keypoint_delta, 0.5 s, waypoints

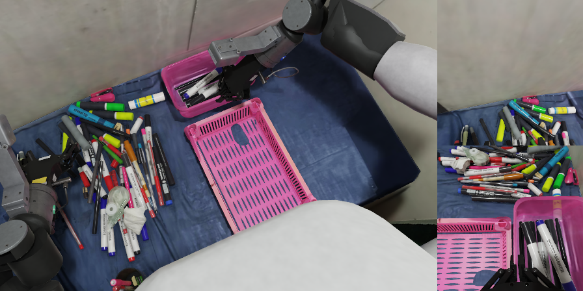R 2 785 401, -61 74 -27, -40 0 92, 2. L -317 694 243, -21 61 76, 96 -3 29, 70. Camera 906, 0 94 34, 100 0 0

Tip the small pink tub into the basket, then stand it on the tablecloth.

R500494446473487527486490521
